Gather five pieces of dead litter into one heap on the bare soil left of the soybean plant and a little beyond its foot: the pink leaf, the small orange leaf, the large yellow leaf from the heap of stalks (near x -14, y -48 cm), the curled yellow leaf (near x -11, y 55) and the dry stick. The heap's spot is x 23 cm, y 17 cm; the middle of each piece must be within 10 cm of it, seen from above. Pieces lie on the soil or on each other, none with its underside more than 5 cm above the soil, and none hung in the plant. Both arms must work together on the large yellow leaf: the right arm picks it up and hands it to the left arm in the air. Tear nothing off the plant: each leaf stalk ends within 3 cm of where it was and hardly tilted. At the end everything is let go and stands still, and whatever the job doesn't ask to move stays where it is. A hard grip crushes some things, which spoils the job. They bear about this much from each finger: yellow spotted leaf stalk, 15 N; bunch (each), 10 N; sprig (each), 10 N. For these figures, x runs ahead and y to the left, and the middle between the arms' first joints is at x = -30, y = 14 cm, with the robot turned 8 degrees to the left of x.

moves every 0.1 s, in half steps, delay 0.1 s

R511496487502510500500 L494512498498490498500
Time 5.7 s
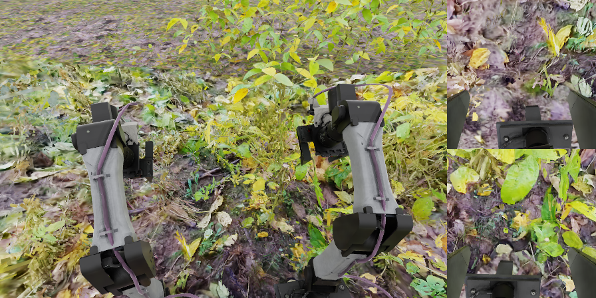C544 R570640381492587548599501515087 L435640363496588548599499511087

R522492474502520502500 L490522495496480496500
R539486457504538502500 L481542489492462493500
R556478444506554502500 L473552482493446491500
R571484437506572502500 L462566473491428489500
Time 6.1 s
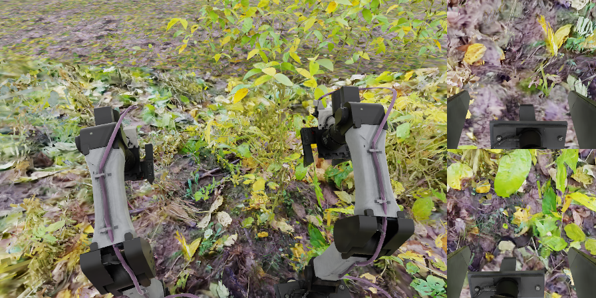C544 R574640377498588548600502502087 L434648363494590543597496522087

R581494440502582504500 L454574468491414489500
R586506446498590506500 L452580468491404489500
R588514452498592506500 L452584468493400489500
R588520456496594504500 L450586466495398492500
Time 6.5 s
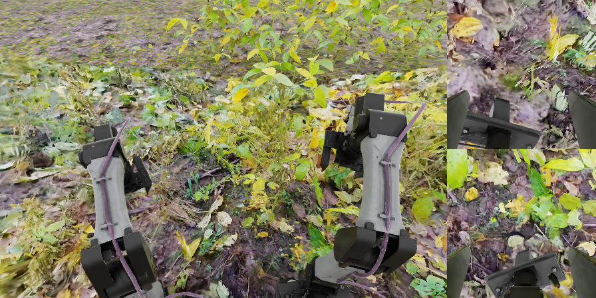C544 R588641368516589543592503460087 L427663359483594530579495561087

R589522457496594504500 L451586464495396492500
R591522459496596502500 L451588464496396494500
R591528459494596502500 L450590466496396496500
R593536463492596501500 L452598466494396496500
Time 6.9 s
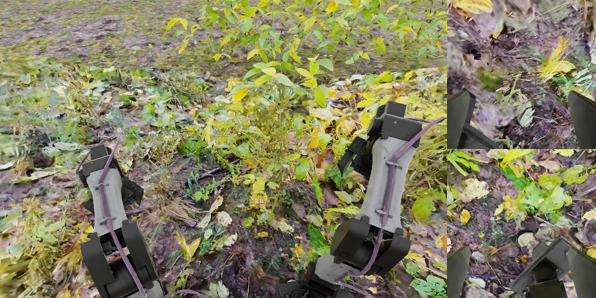C544 R602645361531591528563502422087 L419679354476596516540495592087

R595540463492596501500 L452602466494396496500
R599542465492596499500 L453608464494396496500
R599544469492596495500 L453608462494396496500
R600546475494596496500 L453616460494398498500
